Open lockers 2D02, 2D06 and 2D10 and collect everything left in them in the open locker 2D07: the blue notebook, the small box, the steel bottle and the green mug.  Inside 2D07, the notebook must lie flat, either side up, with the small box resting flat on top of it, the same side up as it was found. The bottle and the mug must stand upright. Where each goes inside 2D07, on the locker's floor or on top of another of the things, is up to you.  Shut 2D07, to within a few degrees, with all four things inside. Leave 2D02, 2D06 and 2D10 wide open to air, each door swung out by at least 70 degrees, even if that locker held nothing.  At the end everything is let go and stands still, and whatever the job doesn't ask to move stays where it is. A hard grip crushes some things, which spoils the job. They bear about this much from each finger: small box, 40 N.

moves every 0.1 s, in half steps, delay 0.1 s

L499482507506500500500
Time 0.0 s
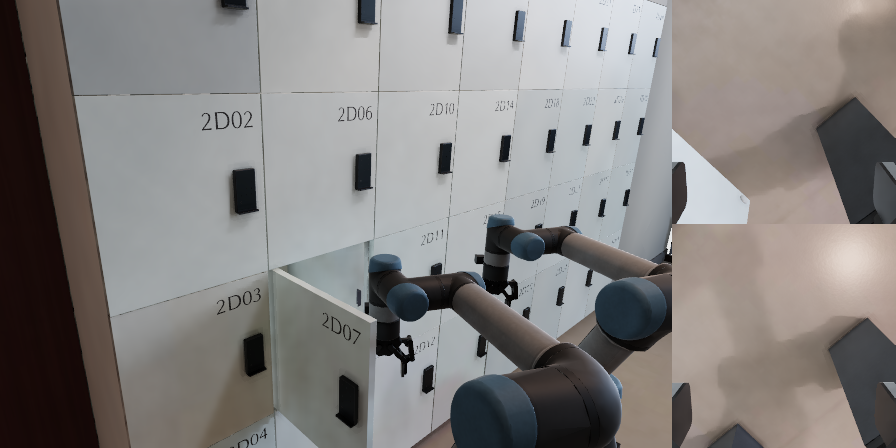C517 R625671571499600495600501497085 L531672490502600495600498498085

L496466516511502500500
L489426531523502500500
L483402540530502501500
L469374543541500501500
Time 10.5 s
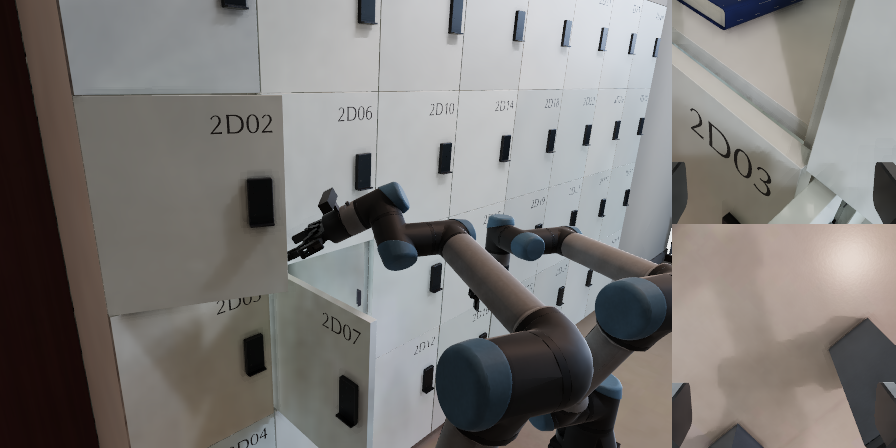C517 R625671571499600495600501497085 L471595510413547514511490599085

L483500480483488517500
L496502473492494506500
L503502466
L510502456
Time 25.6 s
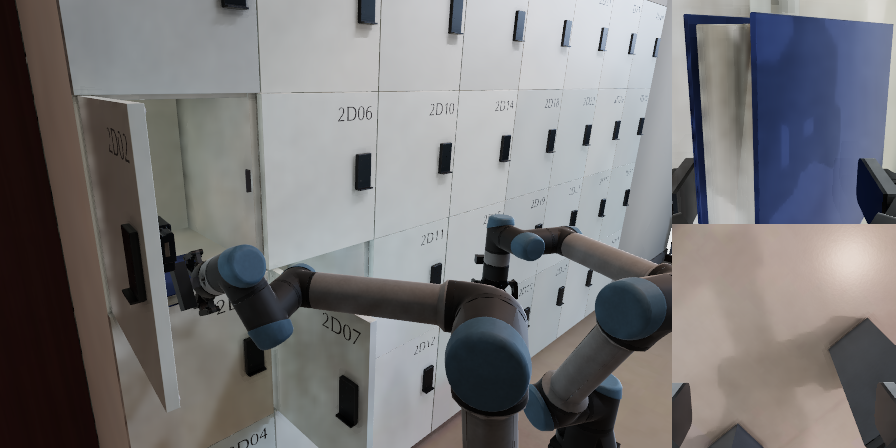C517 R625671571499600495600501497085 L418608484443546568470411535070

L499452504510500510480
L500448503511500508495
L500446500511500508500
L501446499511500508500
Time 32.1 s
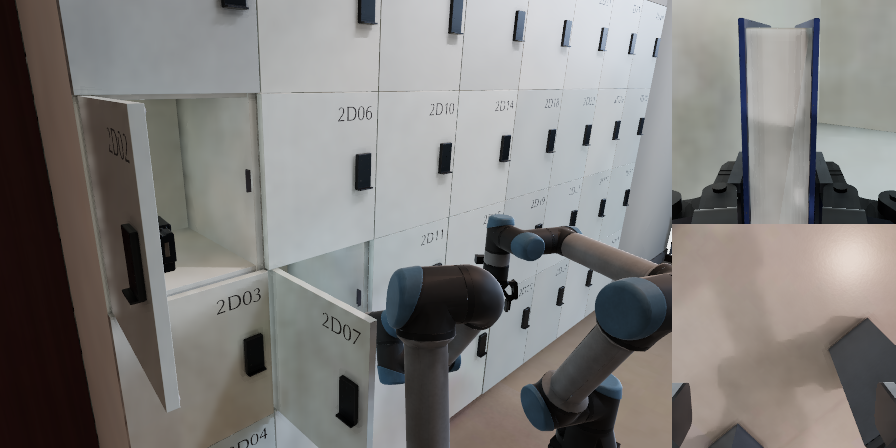C517 R625671571499600495600501497085 L500687570443545569471411535025

L465546555
L462536550
L469524537
L478522526
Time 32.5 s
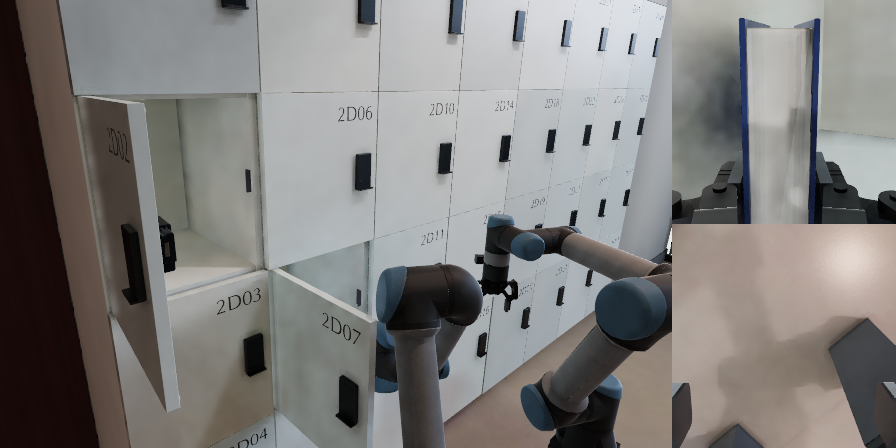C517 R625671571499600495600501497085 L495695580442542569473409532025

L490514513
L494508506
L497502503
hold
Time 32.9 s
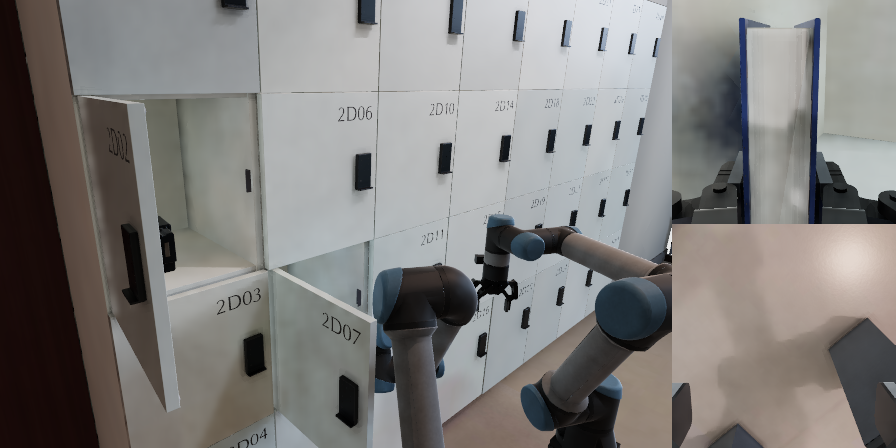C517 R625671571499600495600501497085 L493697582442542569473409532025

hold
hold
hold
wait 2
L501508499500500500523
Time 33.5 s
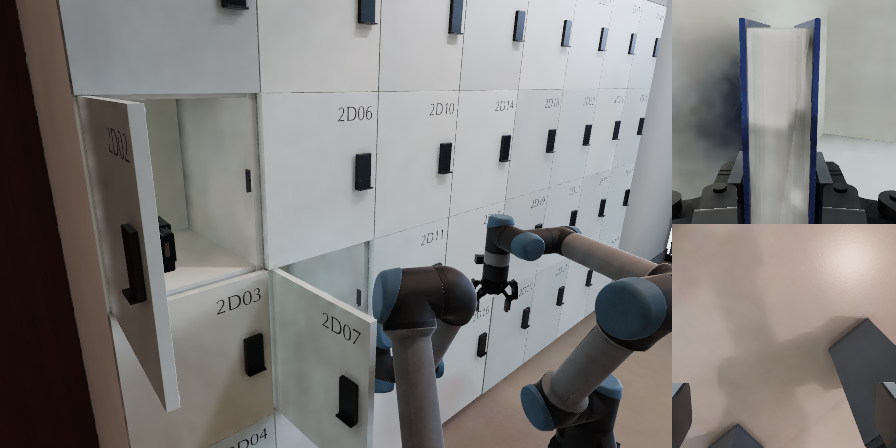C517 R625671571499600495600501497085 L492697582441542569473409532025

L503514497500500500523
L506530494500500500523
L508542491500500500517
L511556489497500500505
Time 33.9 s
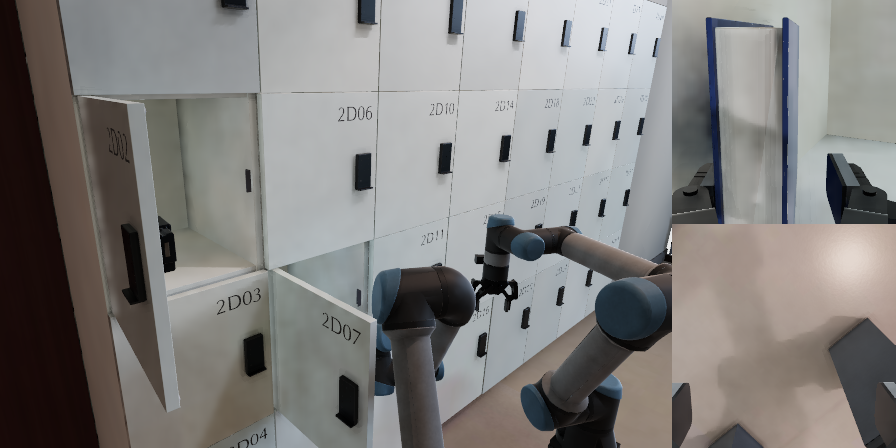C517 R625671571499600495600501497085 L493700582441542569473409532045

L511562489
L515550482
L520536477
L528514469
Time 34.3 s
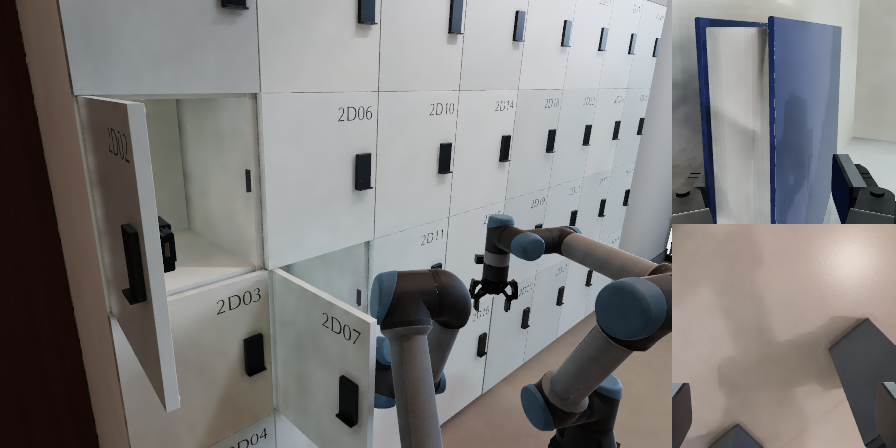C517 R625671571499600495600501497085 L495709579441542569473409532048

L532508464
L545494449
L553486440
L559462435
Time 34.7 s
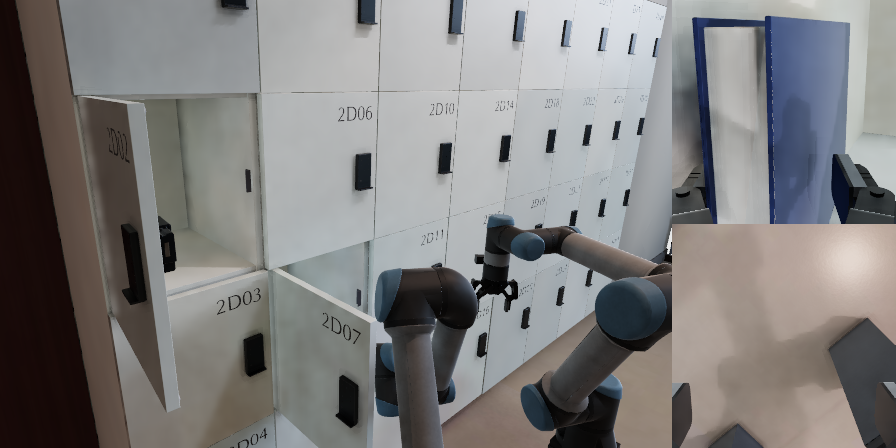C517 R625671571499600495600501497085 L501710572441542569473409533048

L556446437
L544444450
L532456462
L515478482
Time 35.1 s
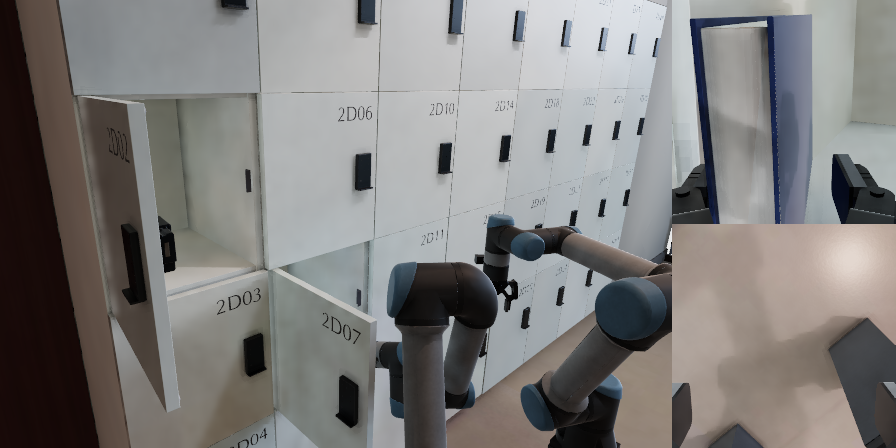C517 R625671571499600495600501497085 L509701562441542569473409533048

L508490491
hold
hold
hold
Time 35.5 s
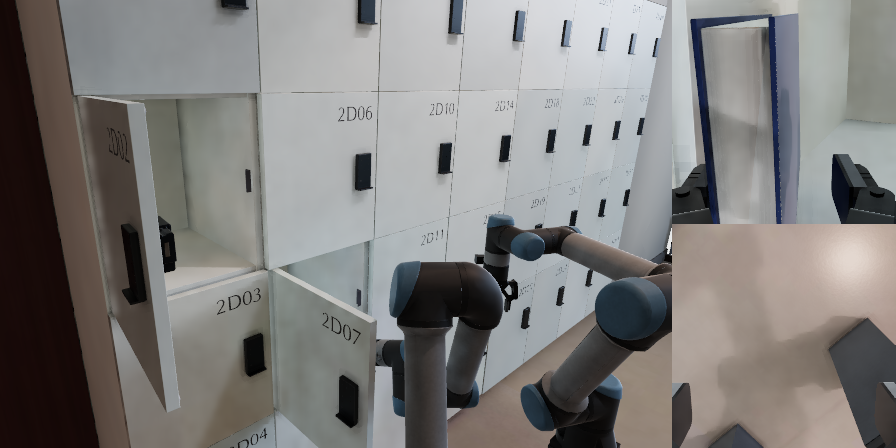C517 R625671571499600495600501497085 L511699560441542569473409532048

hold
L500514500500502500524
L497528503500502500524
L494546506500500500524
L492552509500500500512
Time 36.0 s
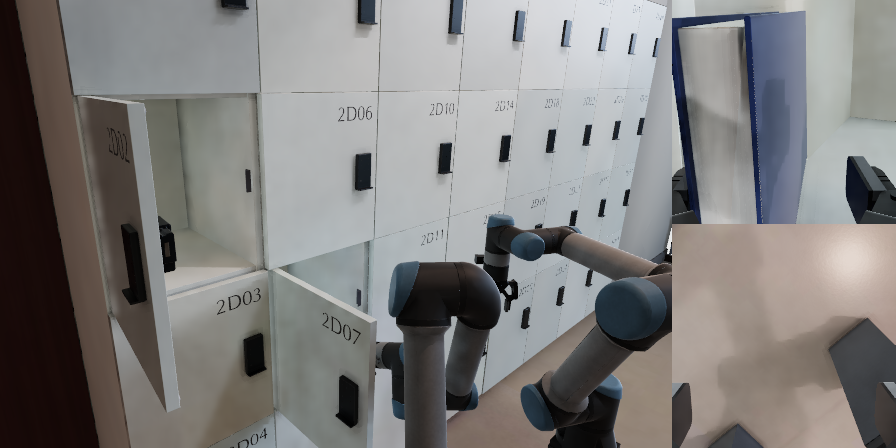C517 R625671571499600495600501497085 L510702561442542570473409533066

L492556509
L492554509
L494546506
L496540504
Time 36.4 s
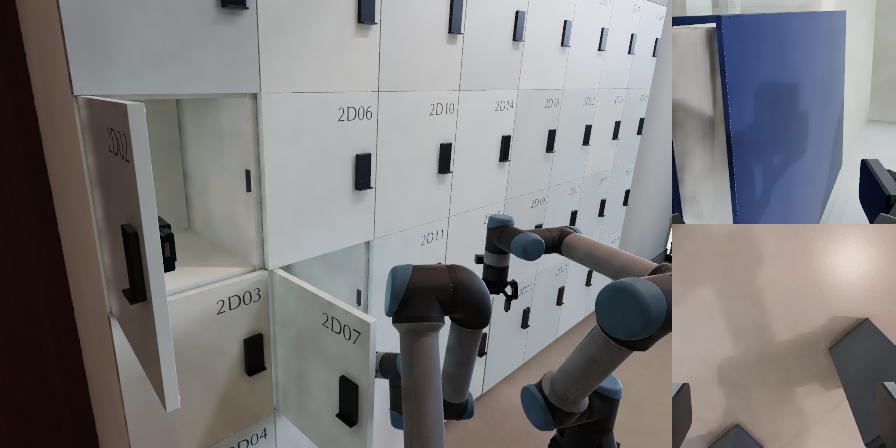C517 R625671571499600495600501497085 L509711562442542570473409532072

L497532503
L497532500
L503524494
L508522489
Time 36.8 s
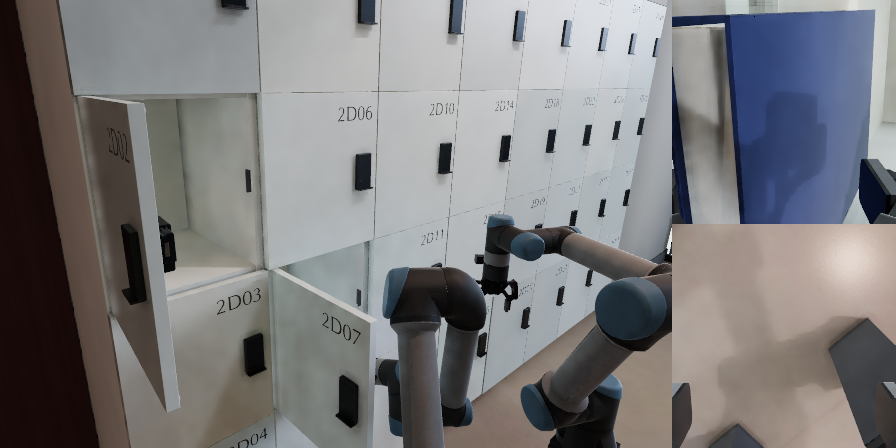C517 R625671571499600495600501497085 L509717563442542570473409532072

L520510474
L528504463
L536490455
L538482456
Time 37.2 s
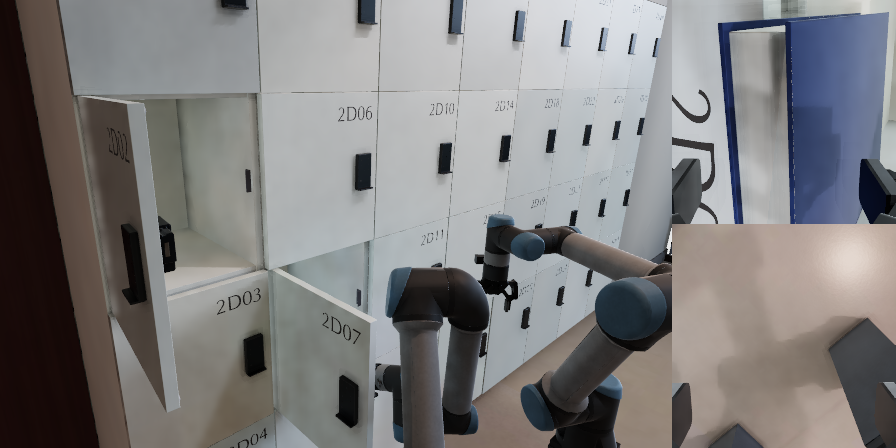C517 R625671571499600495600501497085 L513718558442542570473409533072

L529464464
L524454473
L513450487
L508456497
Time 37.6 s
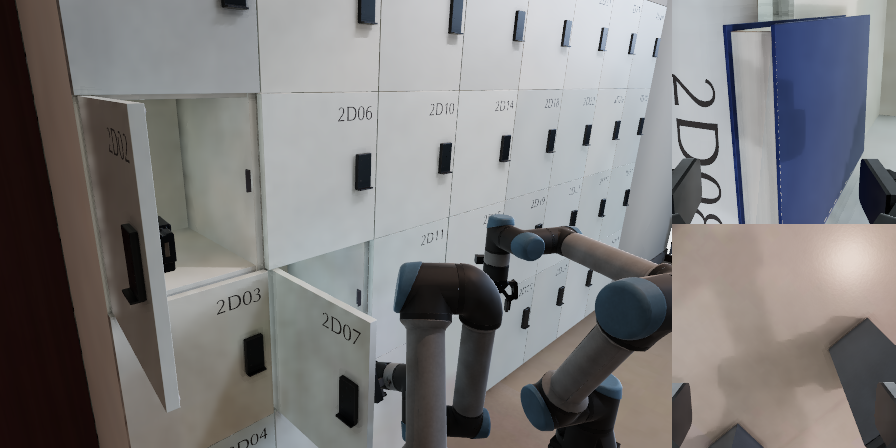C517 R625671571499600495600501497085 L518712552442542570473409532072

L501474501
L501490501
hold
hold
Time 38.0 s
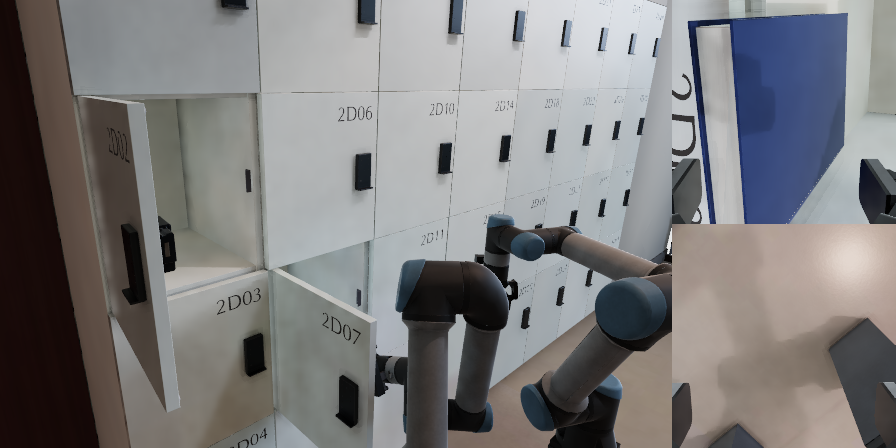C517 R625671571499600495600501497085 L518707552442542570473409532072

L494502506
L487504513
L480504520
L478506523
L476504524
L476504524
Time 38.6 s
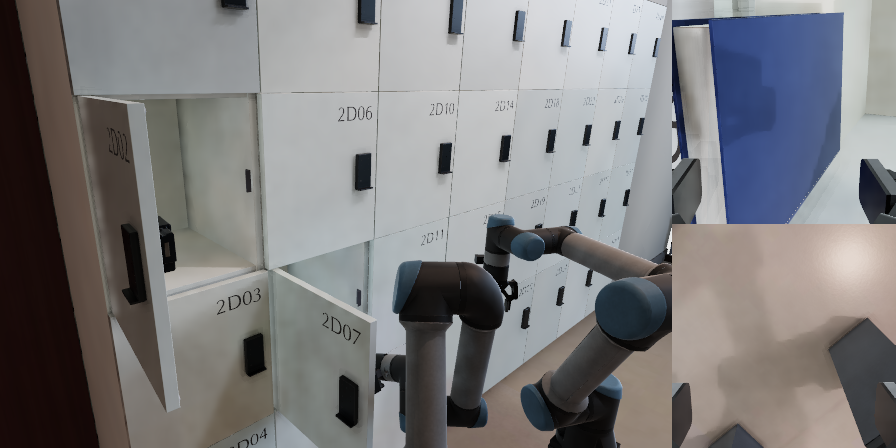C517 R625671571499600495600501497085 L515707556442542570473409532072

L475504526
L475506528
L471506533
L468506538
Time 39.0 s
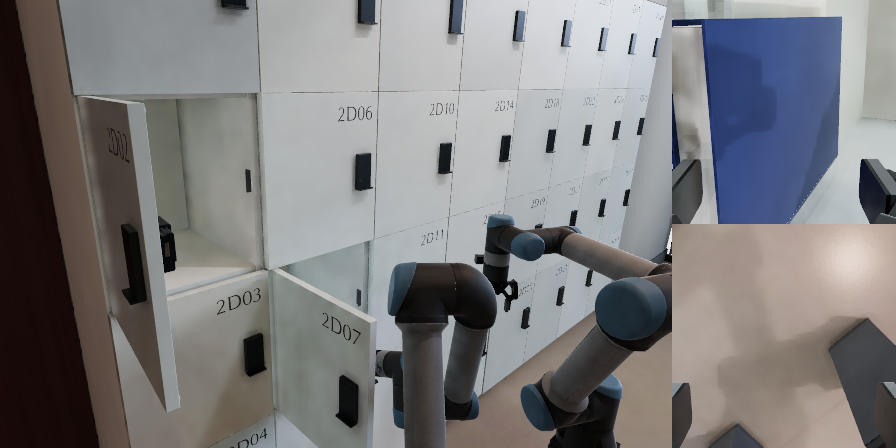C517 R625671571499600495600501497085 L511707560442542570473409532072

L463504540
L463504540
L463504540
L465506541
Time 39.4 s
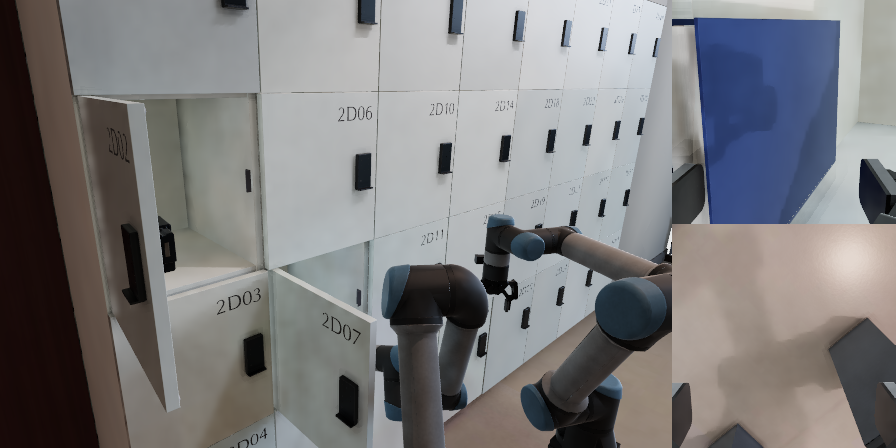C517 R625671571499600495600501497085 L505707568442542570473409532072

L468506536
L472506531
L490504507
L508502489
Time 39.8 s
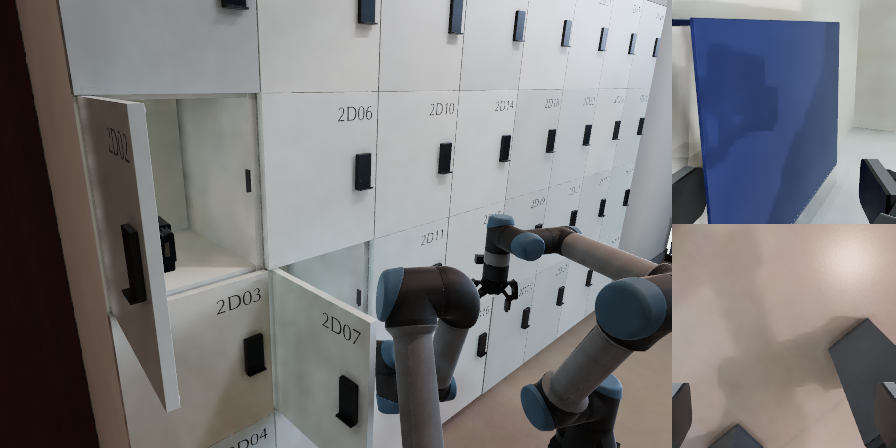C517 R625671571499600495600501497085 L500707574442542570473409532072

L527492464
L537480457
L542464449
L542456449
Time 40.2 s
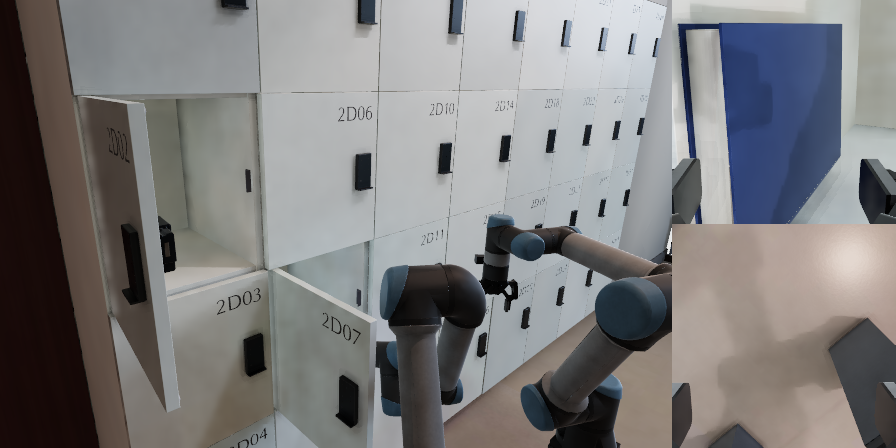C517 R625671571499600495600501497085 L504705568442542569473409533072

L534460457
L525470469
L513486484
L506494494
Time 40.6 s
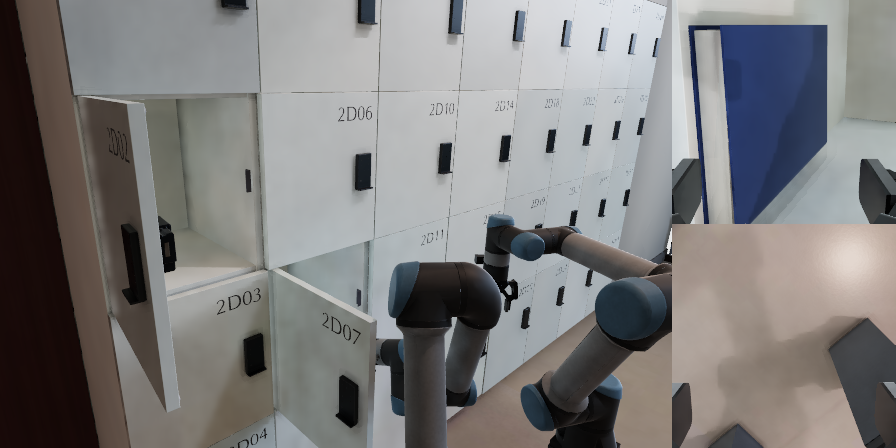C517 R625671571499600495600501497085 L510698561442542570473409532072

hold
hold
R487484499506496503500 L517502486496506496460
R473470496513494504500 L532502473491512489460
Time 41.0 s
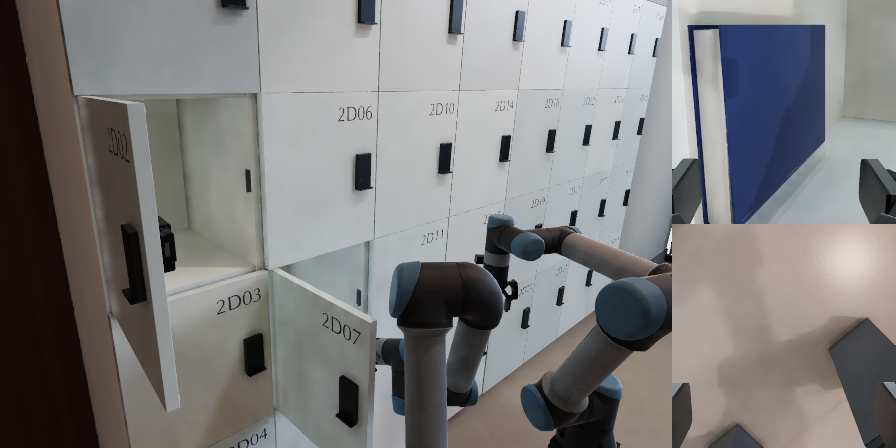C517 R625670571499600495600501497085 L511698561442542570473409533072

R445436490526486508500 L565500443484526482460
R428414488533482510500 L586496425480536475460
R411388485540478514500 L604494400479546473460
R407380484541476515500 L610490395479548473468
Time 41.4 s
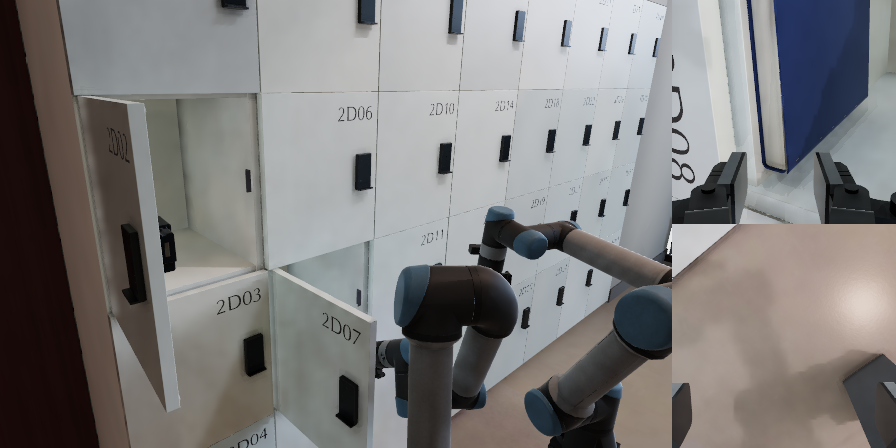C517 R615659569494599510600506506085 L522698550460555573470417546027

R402374482544474518500 L610488386480550475478
R402374482543474517500 L608484382481548476493
R402374482543476517500 L602482379487550479500
R404374481541476515500 L600480376489550480500
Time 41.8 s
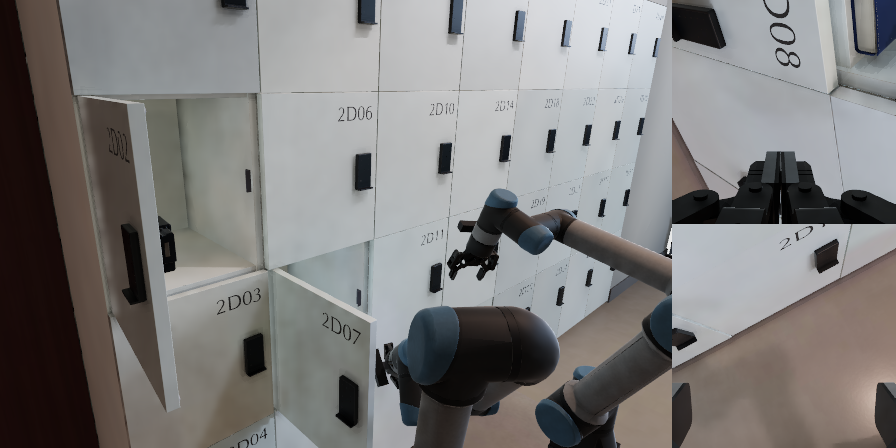C517 R598638566481592534596512524085 L542695530493568573474428565001

R404374481543476517500 L591478374491550483500
R405374479541476515500 L585476368494550486499
R405374479540478517500 L574476362500550489499
R407372478540480517500 L566474360503550491499
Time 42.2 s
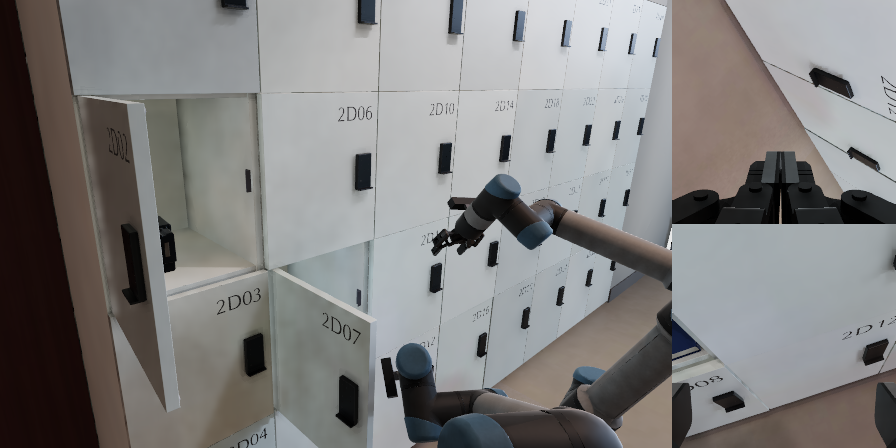C517 R581615563466578552590512541085 L559691507523571567490434574001

R407372478540482517500 L546476354506544497499
R407372475541482515500 L530476353510540504499
R408372474538484515500 L501480360513526513499
R409372472538486515500 L482480373514518517499
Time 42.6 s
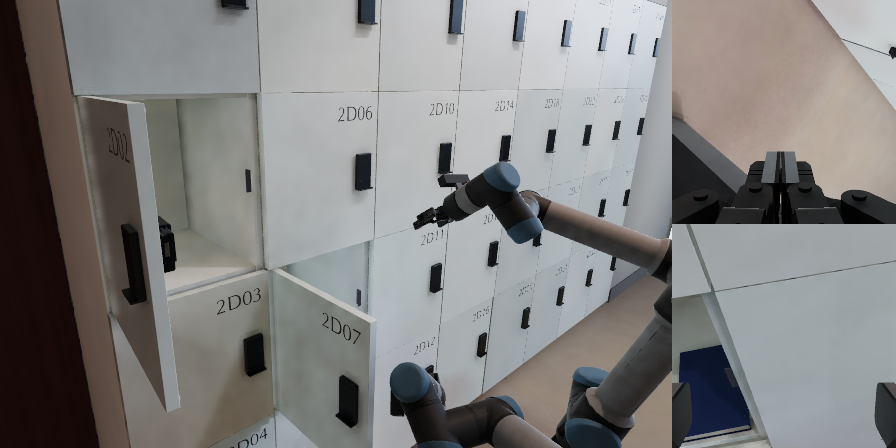C517 R564592559452559565584509554085 L567687481541568560509431572001

R412370472537488517500 L451486393510502524499
R411370471538490518500 L436488406506496525499
R416376471535492518500 L408490417499488524499
R422384471533492515500 L391488420497486520499
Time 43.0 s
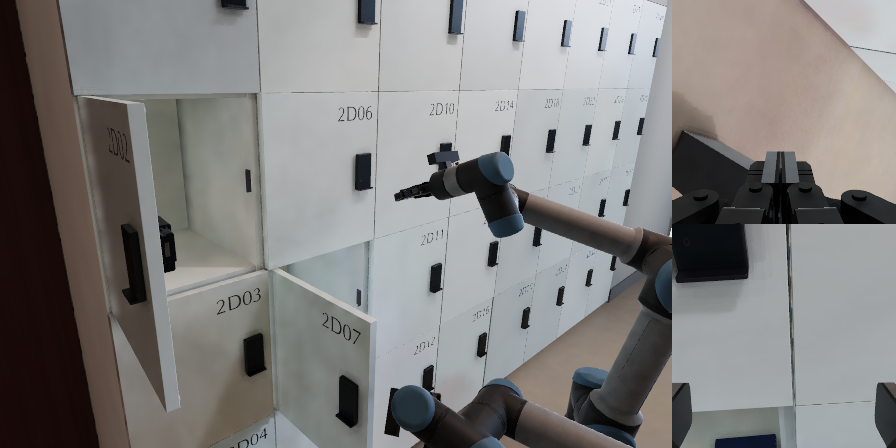C517 R548569554442537572579504562085 L558685461532570563521430568001

R445412476526494511500 L369482430499486513499
R459436482518496510500 L362480437503488508499
R479470490509500506500 L354476451510490501499
R490486496 L351474460517490500499
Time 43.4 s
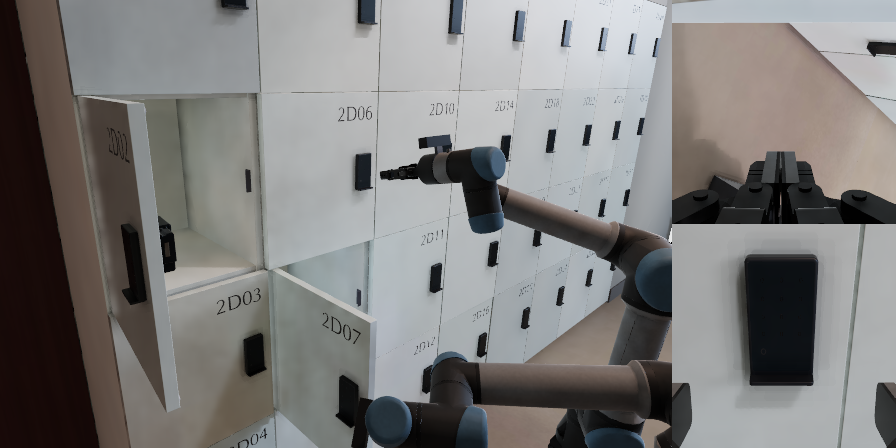C517 R538554550437522575577500564085 L536682449521572565521431569001

L349466477527488496499
L349460488534484494499
L356458501540482491499
L363458505540482491499
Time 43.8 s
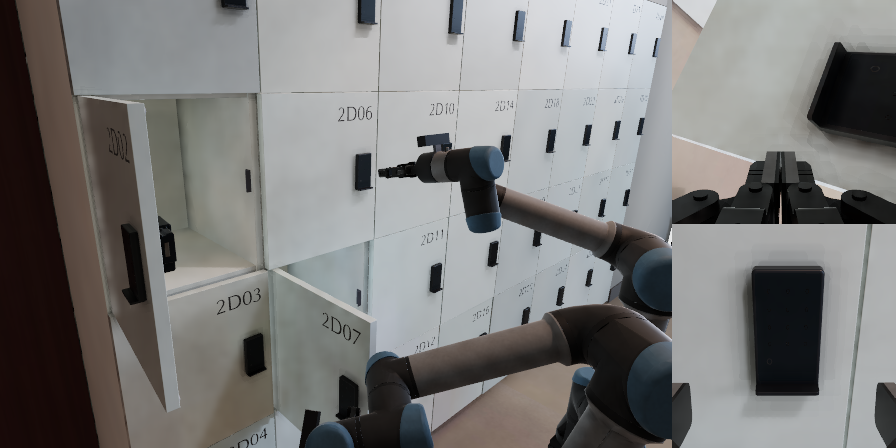C517 R538553550437521575577500564085 L509675445517560578514420558001

L395468506532486493499
L422476505524490496499
L465490502511496497499
L483496500
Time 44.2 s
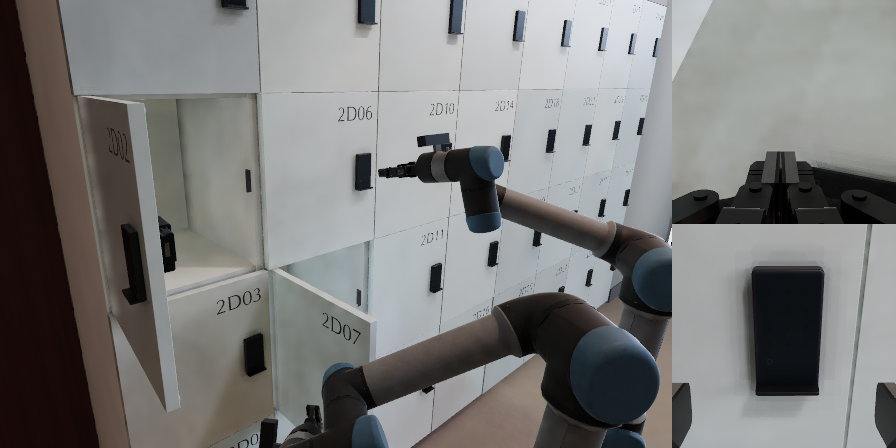C517 R538553550437521575577500564085 L491670446513543589506410543001

hold
hold
hold
R489508511497498497483
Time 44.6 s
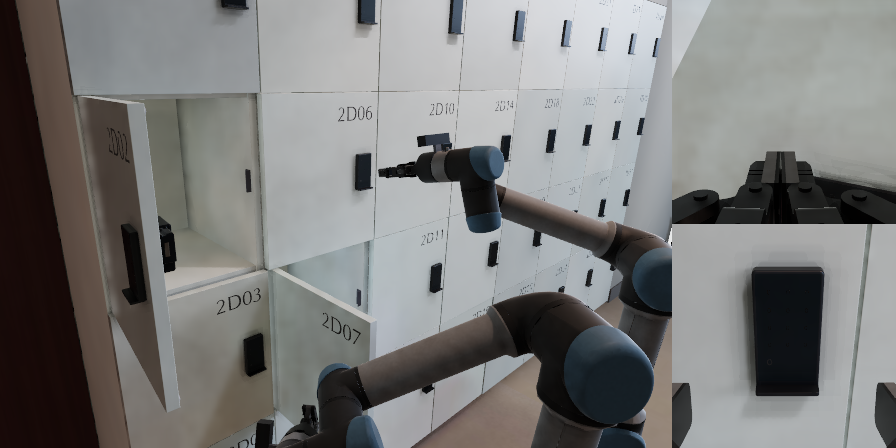C517 R538553550437521575577500564085 L490670446513543590506410542001

R479514524493498493483
R459530550486500489483
R449538565482500485500
R444544574480500483500
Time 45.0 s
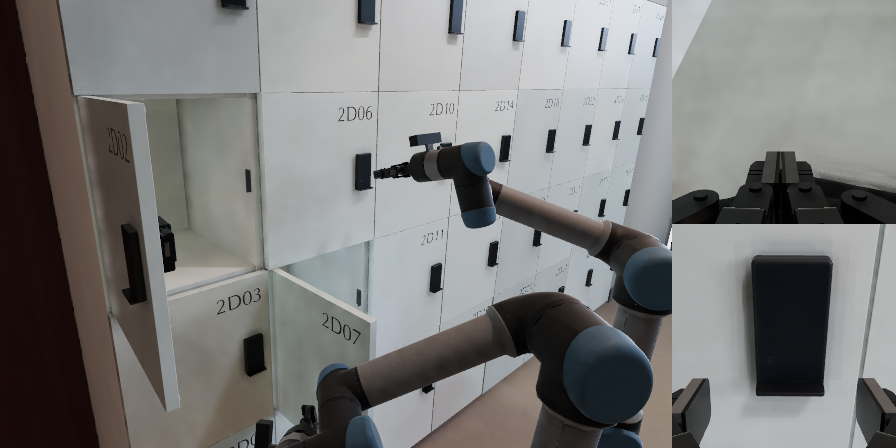C517 R533556555438528573576500565068 L490670446513543590506409542001

R450542571482500485500
R458532557487502490500
R465524547494502494500
R476514533499500499494
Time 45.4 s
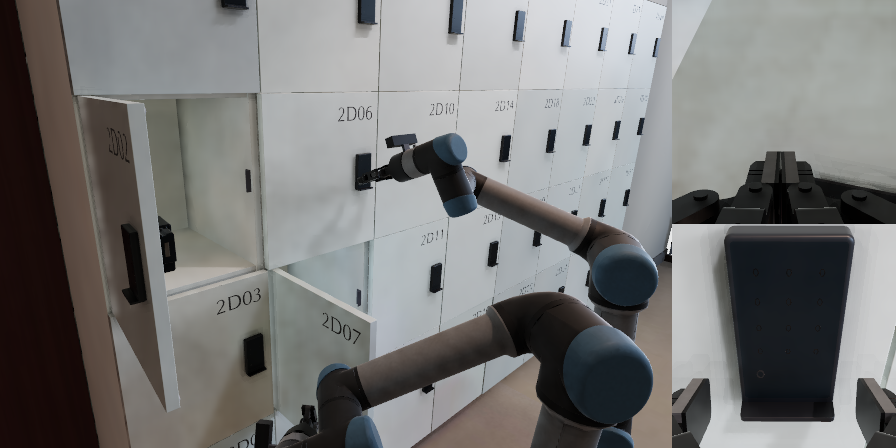C517 R524563566441540570576500565068 L490670446513542590506409542001

R482512527499500499494
R492506514499500499494
R496504507
hold
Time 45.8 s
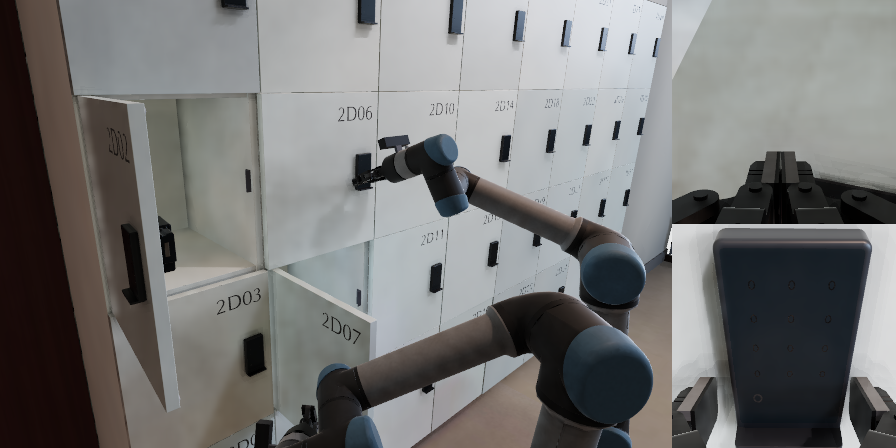C517 R521565570441541569576500565062 L490670446513542590506409542001

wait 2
R501500504500500500495
R504500504500500500495
R503500503500500500490
R506504500500502500495
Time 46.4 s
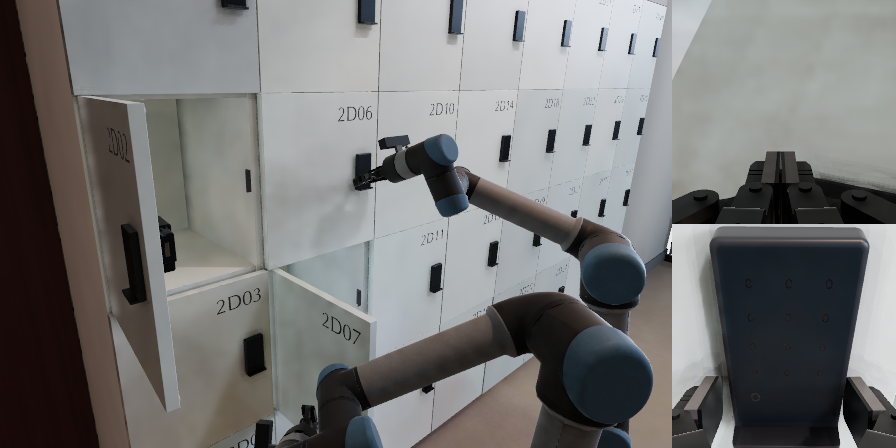C517 R521565570441541569576500565057 L490670446513542590506409542001

R504502504501502501495
R500500500500500500500
R500500500
hold
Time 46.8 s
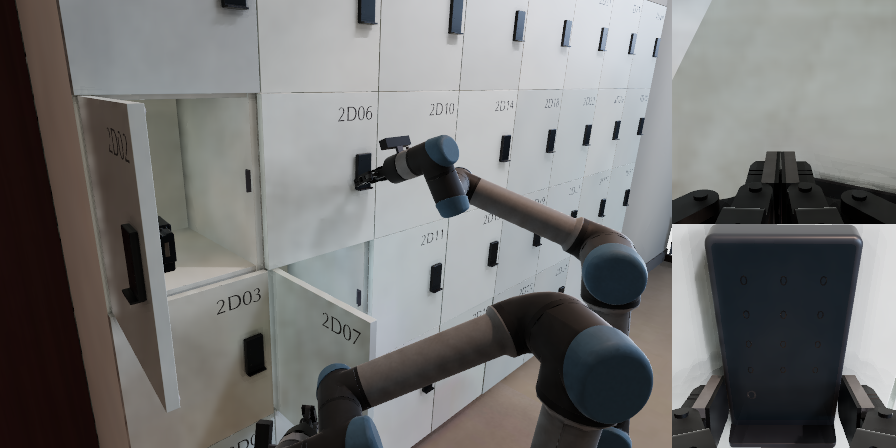C517 R522565570441541570576500565052 L490670446513542590506409542001

R503502497
hold
hold
R504500493501504501500
R508500489501508501500
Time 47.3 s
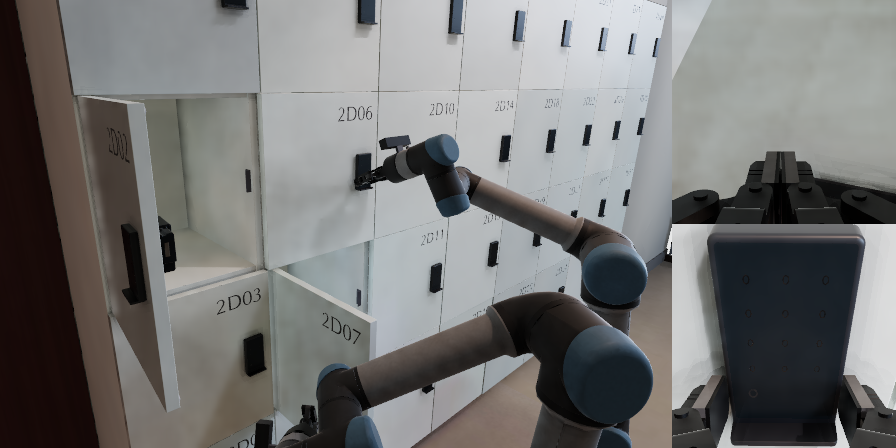C517 R522565570441541570576500565052 L490670446513542590506409542001

R514500480501512501500
R515500476500512500500
R518500470500512500500
R520500469500512500500
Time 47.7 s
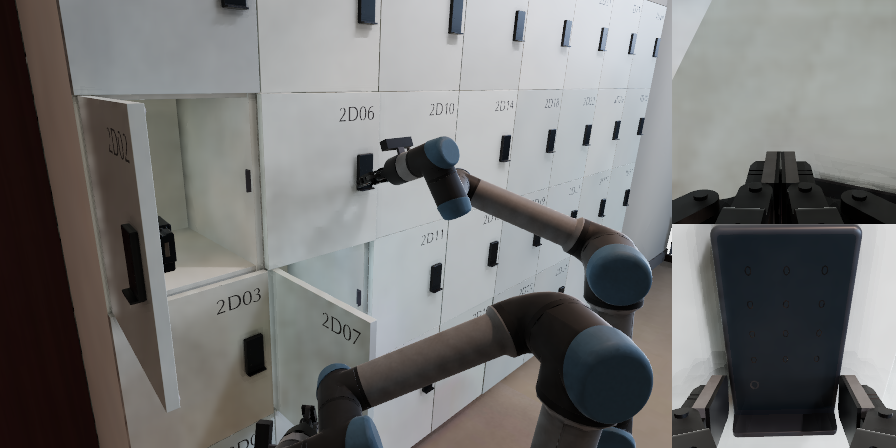C517 R524565567446540574581500559052 L490670446513542590506409542001

R521500465500512500500
R521500465499514501500
R520500463499514501500
R518500465500514500500
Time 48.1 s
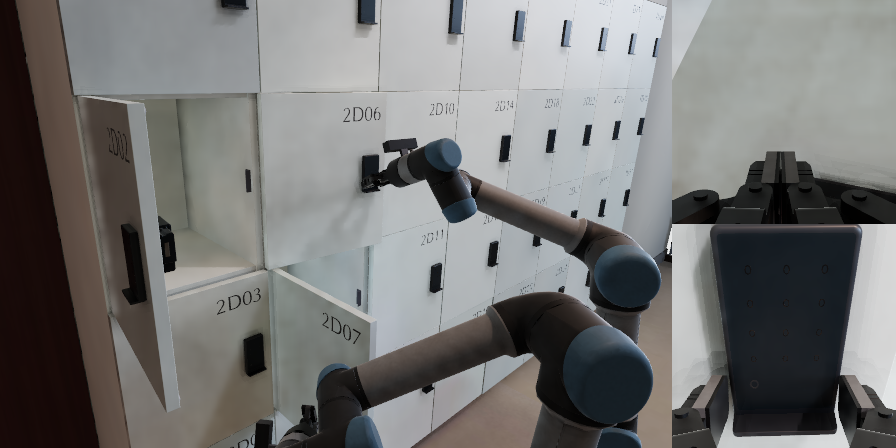C517 R527565561452541578585500552052 L490670446513542590506409542001

R515498465500512500500
R515498465500512500500
R513498465500512500500
R513498465500514500500
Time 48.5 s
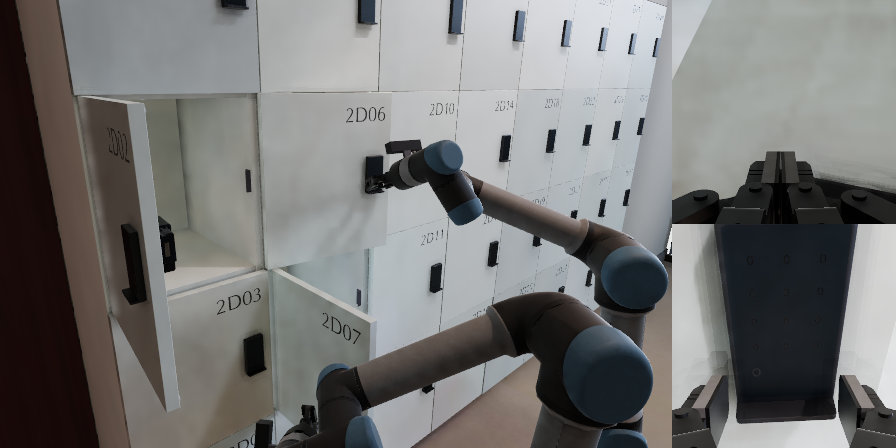C517 R530565555459541582589500545052 L490670446513542590506409542001

R511498466500514500500
R511500466500514500500
R511500466500512500500
R508500466500512500500
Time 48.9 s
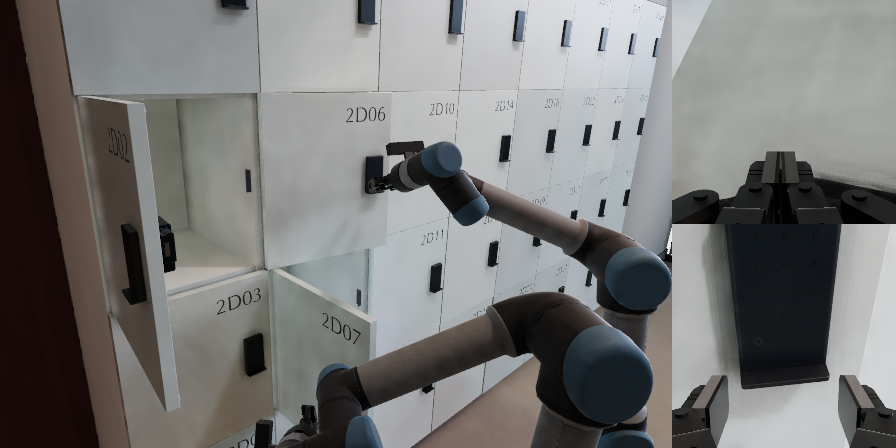C517 R533565549466541585593500537052 L490670446513542590506409542001

R508500472500510500500
R506500477500508500500
R503500486
R499498493
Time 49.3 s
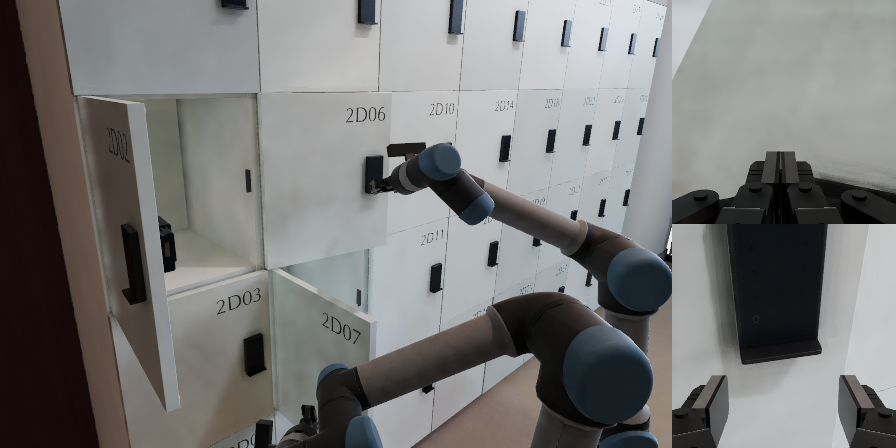C517 R534565545472541587595500531052 L490670446513542590506409542001

hold
hold
hold
hold
R500500500500500500533
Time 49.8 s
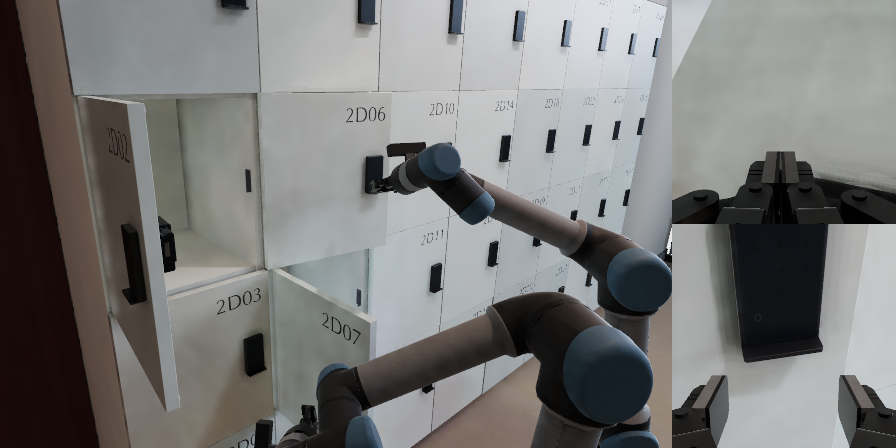C517 R534565544472541587595500531052 L490670446513542590506409542001

R500502500500500500533
R500502500500500500533
R500500500500500500521
R507496487501500499509
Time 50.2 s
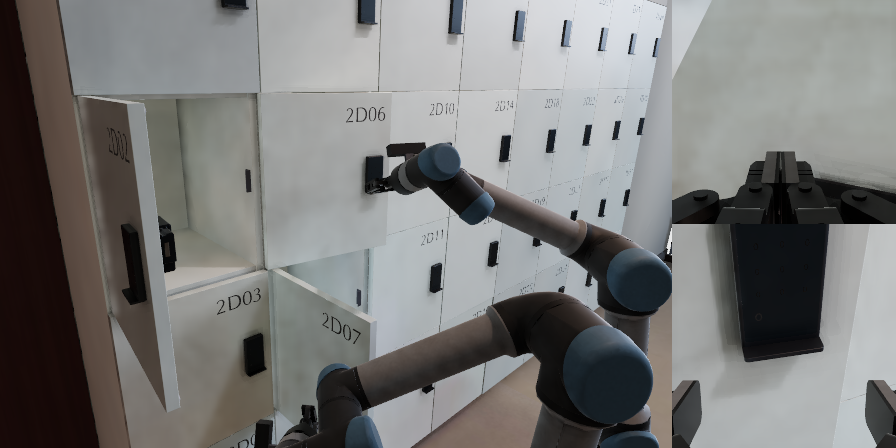C517 R534565544472541587595500531081 L490670446513542590506409542001

R514492474500498497500
R531504483494486483500
R547518501490476470500
R562534522487464456500
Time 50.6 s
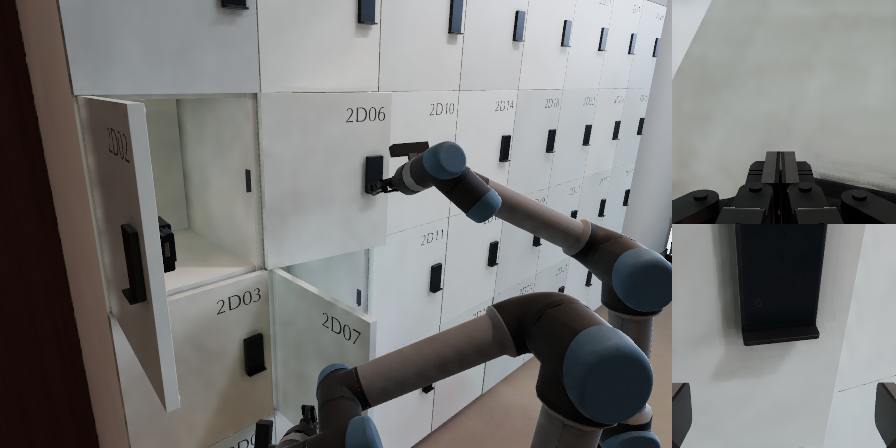C517 R537565541470544585593495535085 L490670446513542590506409542001

R568542531487460453500
R568546539487456453500
R565546542488456458500
R555542543491458466500
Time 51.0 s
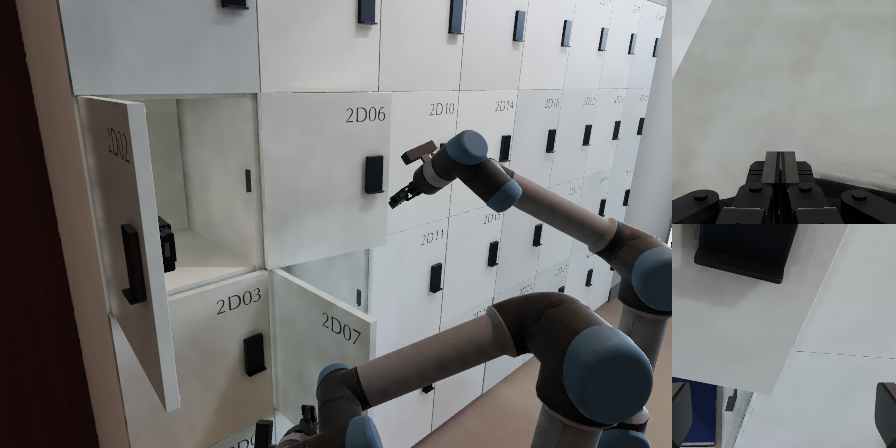C517 R548573547465560572577474559085 L490670446513542590506409542001

R548538542493460470500
R538536544494462477500
R533536546494464480500
R520538554494464489500
